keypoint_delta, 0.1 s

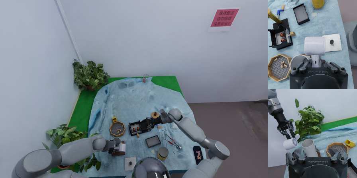R 31 1032 502, -89 44 -10, 1 25 97, 83. L -159 1114 357, 30 93 20, -2 21 -98, 24. Camera 1345, -2 75 67, 100 2 0

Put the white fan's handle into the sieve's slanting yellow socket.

R499500500501500504500497496 L515475530519481559517485511
